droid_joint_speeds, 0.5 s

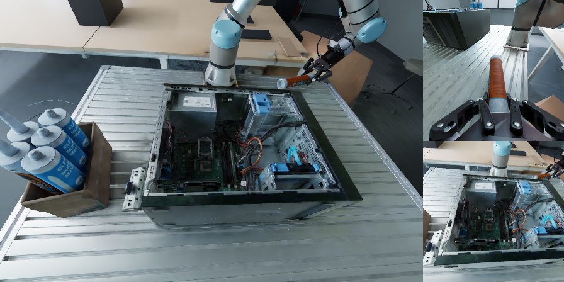R joints 172 -62 101 -90 -109 -21, 11 426 41, 23 -63 -74, -94 -35 0, 48. Camera 737 -123 486, -60 11 -80, 5 99 10

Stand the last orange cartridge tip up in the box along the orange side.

[0.00, -0.01, 0.00, 0.01, 0.00, 0.00, 0.58]
